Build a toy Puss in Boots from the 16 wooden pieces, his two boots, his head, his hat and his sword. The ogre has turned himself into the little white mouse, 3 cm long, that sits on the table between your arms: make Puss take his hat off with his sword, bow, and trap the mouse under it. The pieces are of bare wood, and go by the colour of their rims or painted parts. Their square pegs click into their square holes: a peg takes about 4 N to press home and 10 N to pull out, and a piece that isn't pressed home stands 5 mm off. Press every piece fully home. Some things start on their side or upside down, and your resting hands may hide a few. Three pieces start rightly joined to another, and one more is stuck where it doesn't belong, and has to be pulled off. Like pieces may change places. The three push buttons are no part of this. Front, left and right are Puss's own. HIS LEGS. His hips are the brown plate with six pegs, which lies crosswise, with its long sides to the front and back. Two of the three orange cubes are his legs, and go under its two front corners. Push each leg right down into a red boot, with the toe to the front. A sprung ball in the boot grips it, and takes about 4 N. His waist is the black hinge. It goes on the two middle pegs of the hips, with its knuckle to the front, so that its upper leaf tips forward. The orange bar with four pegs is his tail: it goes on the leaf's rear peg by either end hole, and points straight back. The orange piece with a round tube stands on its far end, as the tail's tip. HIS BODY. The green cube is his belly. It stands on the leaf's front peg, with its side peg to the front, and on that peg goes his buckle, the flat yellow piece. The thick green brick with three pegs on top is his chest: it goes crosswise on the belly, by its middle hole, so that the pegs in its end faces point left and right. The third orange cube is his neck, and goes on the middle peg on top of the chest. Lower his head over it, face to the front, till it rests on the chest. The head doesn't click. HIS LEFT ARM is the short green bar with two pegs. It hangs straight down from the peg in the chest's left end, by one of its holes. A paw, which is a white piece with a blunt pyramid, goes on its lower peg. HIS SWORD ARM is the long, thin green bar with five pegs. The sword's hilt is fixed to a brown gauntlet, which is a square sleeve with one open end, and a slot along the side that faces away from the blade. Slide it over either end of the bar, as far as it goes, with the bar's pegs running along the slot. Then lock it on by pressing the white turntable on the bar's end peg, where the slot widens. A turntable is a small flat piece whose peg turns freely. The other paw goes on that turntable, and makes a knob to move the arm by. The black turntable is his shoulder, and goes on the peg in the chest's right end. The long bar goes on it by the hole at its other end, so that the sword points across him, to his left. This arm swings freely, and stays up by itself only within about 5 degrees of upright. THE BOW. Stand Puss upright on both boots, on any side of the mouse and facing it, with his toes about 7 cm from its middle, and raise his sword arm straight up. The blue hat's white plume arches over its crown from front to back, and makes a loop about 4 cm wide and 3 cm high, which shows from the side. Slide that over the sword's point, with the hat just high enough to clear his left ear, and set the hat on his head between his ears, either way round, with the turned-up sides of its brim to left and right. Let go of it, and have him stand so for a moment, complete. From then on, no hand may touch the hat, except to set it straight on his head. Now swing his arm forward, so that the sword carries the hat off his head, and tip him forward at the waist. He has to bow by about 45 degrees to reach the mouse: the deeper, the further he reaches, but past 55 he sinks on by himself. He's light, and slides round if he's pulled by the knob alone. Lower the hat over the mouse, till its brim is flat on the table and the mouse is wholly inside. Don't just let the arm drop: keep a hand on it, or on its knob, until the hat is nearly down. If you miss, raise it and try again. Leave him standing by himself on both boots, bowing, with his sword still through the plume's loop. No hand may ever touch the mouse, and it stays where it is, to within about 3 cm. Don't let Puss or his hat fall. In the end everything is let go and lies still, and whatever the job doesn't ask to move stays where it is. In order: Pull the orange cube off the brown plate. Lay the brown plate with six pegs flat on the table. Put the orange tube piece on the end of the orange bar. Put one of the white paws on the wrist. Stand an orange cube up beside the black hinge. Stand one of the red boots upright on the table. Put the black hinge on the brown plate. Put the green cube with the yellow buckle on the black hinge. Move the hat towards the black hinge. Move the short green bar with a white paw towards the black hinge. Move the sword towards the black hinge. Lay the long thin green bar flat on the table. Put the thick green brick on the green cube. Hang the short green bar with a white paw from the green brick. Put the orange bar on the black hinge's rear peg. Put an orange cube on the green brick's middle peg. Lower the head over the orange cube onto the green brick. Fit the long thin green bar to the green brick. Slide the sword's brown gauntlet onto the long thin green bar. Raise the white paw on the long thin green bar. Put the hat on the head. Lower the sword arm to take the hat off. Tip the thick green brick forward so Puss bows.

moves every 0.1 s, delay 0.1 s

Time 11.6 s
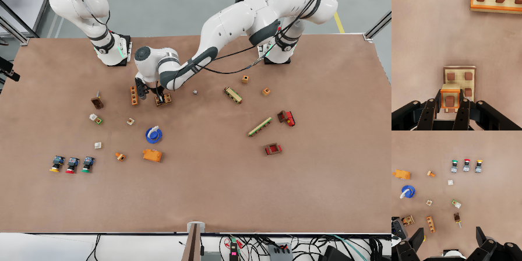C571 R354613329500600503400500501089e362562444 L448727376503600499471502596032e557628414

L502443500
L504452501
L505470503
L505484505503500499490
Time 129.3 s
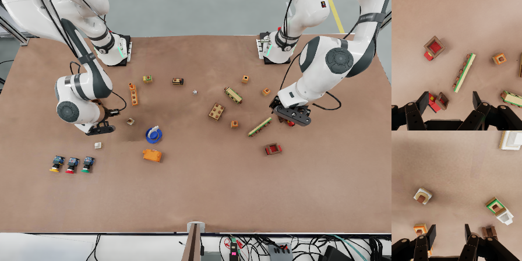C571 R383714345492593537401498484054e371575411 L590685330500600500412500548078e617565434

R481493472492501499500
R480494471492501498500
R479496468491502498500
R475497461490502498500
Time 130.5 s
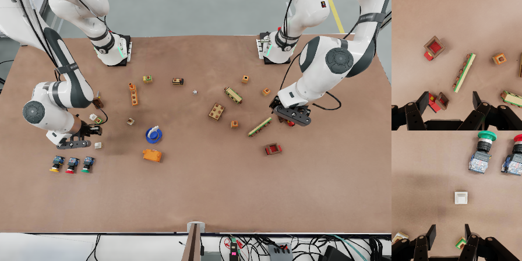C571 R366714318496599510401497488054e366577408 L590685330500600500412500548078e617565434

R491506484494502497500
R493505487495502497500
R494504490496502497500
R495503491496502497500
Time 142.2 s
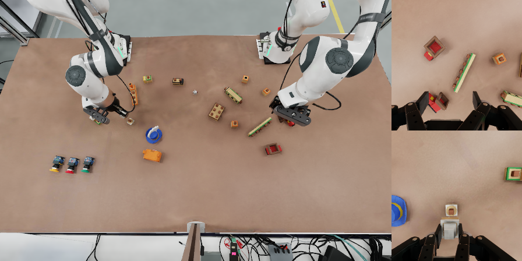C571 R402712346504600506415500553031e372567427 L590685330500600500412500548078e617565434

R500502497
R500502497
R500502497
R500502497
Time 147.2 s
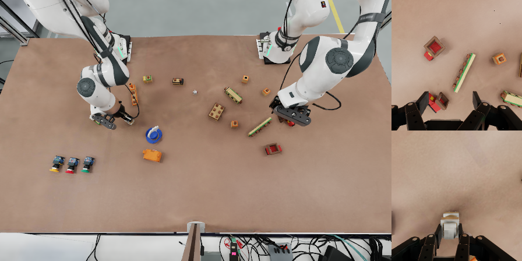C571 R402727345505600507415501552031e375573415 L590685330500600500412500548078e617565434

hold
hold
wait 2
R499502500
R500504500
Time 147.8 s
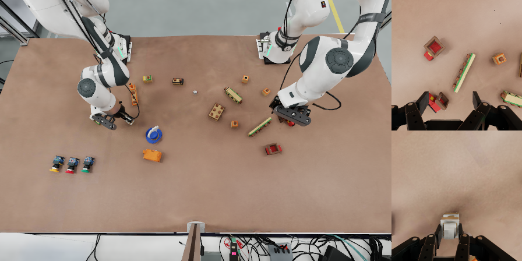C571 R402727345505600506414501552031e375574415 L590685330500600500412500548078e617565434

R499507502
R499509503
R499511504
R499514505
R499514505
R499514505
R499514505
R499514505
R499514505
R499514505
R499510504
R499506502
R499502501
R499498501
hold
hold
R500499501
R500500501
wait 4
R500502500
R500504499
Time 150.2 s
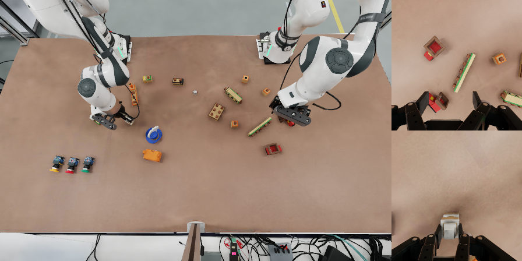C571 R402727345504600506414501552031e375574415 L590685330500600500412500548078e617565434

R500507499
R500510500
R500513500502500500490
R500517500503500499490
R500517500503500501490
R500517500502500502490
R500517500501500502490
R500517500499500502490
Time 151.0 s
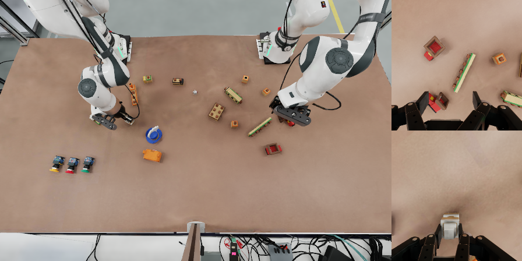C571 R402727345504600506414500552031e375574415 L590685330500600500412500548078e617565434

R500517500498500501490
R500517500498500499490
R500517500498500498490
R500517500498500496490
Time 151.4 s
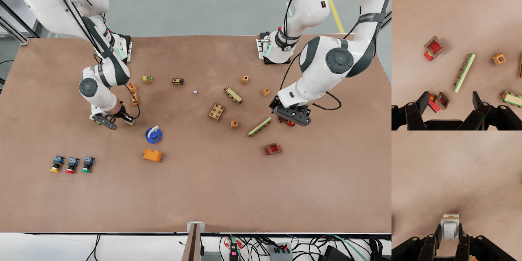C571 R402727345503600506414500552031e375574415 L590685330500600500412500548078e617565434

R500517500500500496490
R500517500502500496490
R501517500503500497490
R501517500504500498490
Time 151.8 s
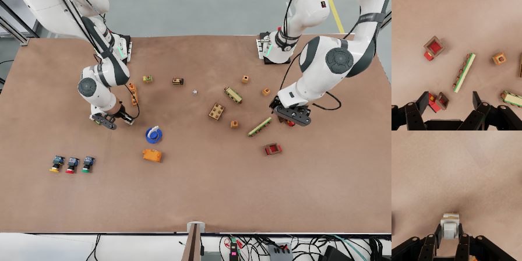C571 R402727345504600506415501552031e375573415 L590685330500600500412500548078e617565434

R501517500502500499490
R501517500501500500490
R501511500
R500506500
R500502500
R500498500
hold
hold
R500499500
R500500500
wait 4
R500498501
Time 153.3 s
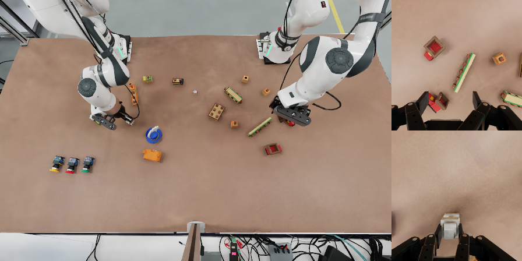C571 R402727345504600506415501552031e375574415 L590685330500600500412500548078e617565434

R500495501
R500491501
R500488501
R499489501
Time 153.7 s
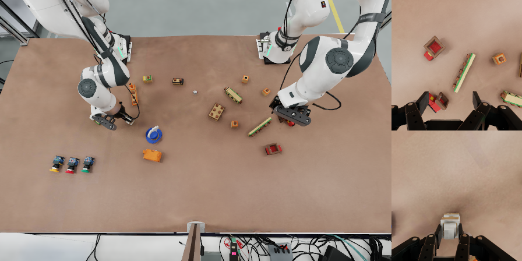C571 R402727344504600506415500552031e375574414 L590685330500600500412500548078e617565434

R499489502
R499490503
R499491504
R499491504
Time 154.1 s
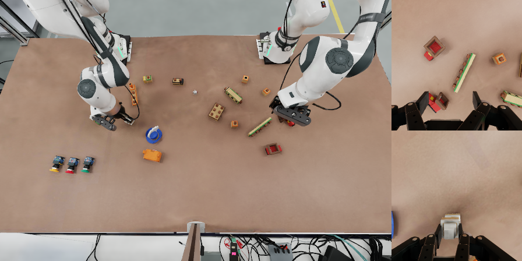C571 R402726344504600507415500552031e375573415 L590685330500600500412500548078e617565434

R499491504
R499491504
R499493504
R499495504
R499499504
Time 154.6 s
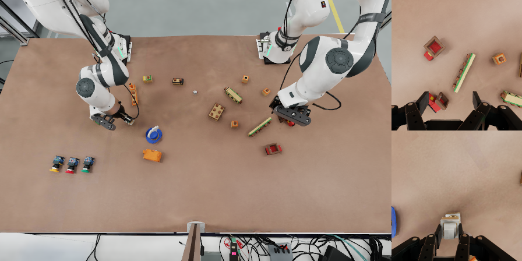C571 R402724344504600506415500552031e375573416 L590685330500600500412500548078e617565434

R499501504
R499502503
hold
hold
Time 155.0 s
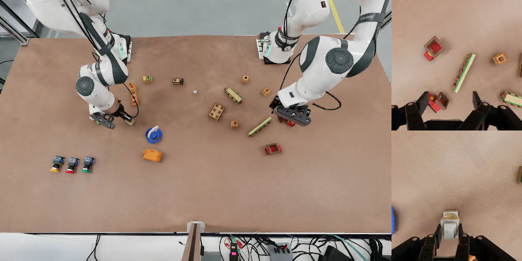C571 R402724346504600507415500552031e375572417 L590685330500600500412500548078e617565434

R501500498
R501500497
R501500497
R501500497
R501500497
R500500498
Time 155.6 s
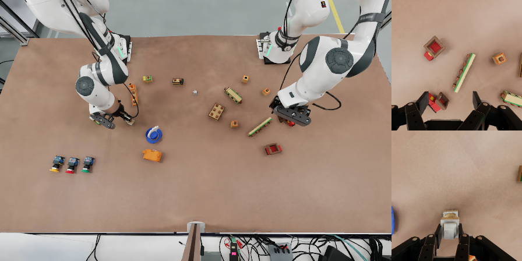C571 R402724345504600507415500552031e375572417 L590685330500600500412500548078e617565434

hold
hold
hold
R500504500
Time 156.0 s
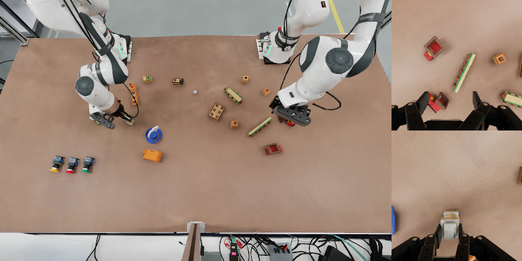C571 R402724345504600506415500552031e375572417 L590685330500600500412500548078e617565434

R501507500
R501508500
R500504500
R500500501
hold
R500499501
R500500501
R500501501
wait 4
R500504501497499501490
R500507501494499503490
R500507502494499503490
